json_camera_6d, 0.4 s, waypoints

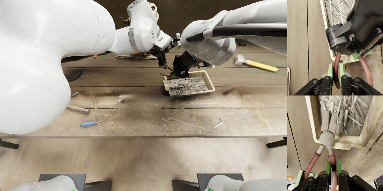R 158 -112 721, -38 43 82, 22 90 -38, 14. L 119 -165 737, 43 45 78, -1 87 -50, 15. Camera 702, 1 -50 -87
{"right": {"position": [0.158, -0.112, 0.721], "rotation": [0.899, -0.035, 0.436, 0.217, 0.901, -0.376], "gripper": 0.014}, "left": {"position": [0.119, -0.165, 0.737], "rotation": [0.901, -0.210, -0.380, -0.009, 0.866, -0.500], "gripper": 0.015}}

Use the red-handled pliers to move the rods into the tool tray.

{"right": {"position": [0.172, -0.116, 0.751], "rotation": [0.924, 0.012, 0.382, 0.147, 0.912, -0.382], "gripper": 0.000}, "left": {"position": [0.135, -0.159, 0.766], "rotation": [0.884, -0.192, -0.426, -0.061, 0.857, -0.512], "gripper": 0.000}}
